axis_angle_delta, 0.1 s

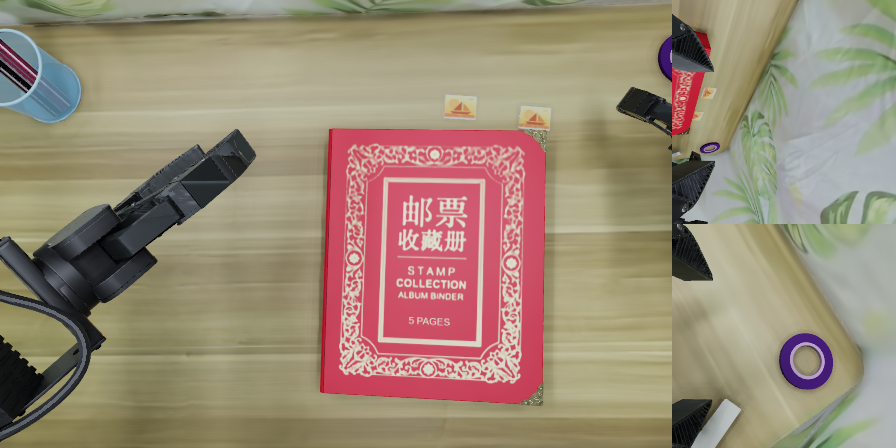R 464 -369 52, 42 1 -91, -45 -86 -22, 101. L 398 106 261, 66 -60 -45, -2 -61 79, 80. Camera 308 -8 720, 6 4 -100, 0 -100 -4

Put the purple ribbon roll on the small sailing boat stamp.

right position: 3.2 -1.7 -0.2; rotation: -0.77 0.24 -0.59 5.1; gripper: 10.0
left position: 0.0 0.0 0.0; rotation: 0.60 -0.07 0.80 0.1; gripper: 8.0
